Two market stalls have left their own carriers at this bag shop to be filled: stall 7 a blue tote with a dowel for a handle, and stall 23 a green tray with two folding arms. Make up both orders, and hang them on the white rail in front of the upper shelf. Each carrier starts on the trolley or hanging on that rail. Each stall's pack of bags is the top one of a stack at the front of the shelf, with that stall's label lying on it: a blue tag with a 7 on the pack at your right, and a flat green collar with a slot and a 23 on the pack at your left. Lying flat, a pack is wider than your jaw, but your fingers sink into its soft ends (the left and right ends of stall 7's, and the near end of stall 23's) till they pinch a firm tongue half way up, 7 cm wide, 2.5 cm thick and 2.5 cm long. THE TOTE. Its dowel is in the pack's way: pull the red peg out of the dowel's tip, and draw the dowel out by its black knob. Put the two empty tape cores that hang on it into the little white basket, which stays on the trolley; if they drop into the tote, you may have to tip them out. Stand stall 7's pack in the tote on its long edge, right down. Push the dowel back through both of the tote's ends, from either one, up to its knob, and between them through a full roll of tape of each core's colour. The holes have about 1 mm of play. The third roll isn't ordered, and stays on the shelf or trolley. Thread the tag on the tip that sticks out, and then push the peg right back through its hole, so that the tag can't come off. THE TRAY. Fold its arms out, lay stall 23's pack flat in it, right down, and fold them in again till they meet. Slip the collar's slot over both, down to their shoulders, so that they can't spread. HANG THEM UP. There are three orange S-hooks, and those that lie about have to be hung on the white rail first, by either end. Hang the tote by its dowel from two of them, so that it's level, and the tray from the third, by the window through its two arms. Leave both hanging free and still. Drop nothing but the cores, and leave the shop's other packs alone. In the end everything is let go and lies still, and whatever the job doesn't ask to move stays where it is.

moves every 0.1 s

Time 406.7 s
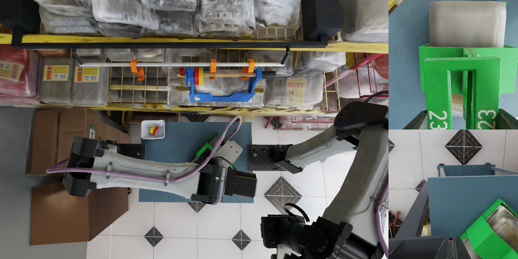C583 R548643198491598483400491502000 L513662240512598518574503433046

L506499498498501497490
L505499498498501498490
L503499499
L502499499
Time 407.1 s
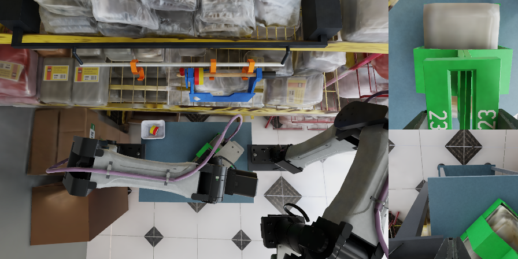C583 R548643198491598483400491502000 L514662239514598516574501433046

hold
hold
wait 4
L501498500
hold
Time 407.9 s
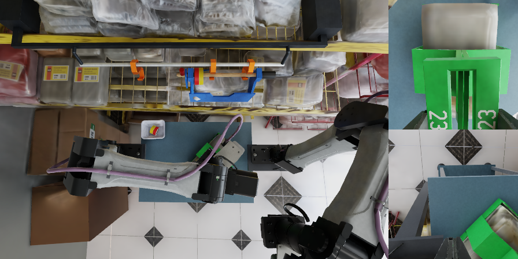C583 R548643198491598483400491502000 L514661239514598516574500433046

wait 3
L501501500500502500490
L502503500499503500490
L502504500
L502506500
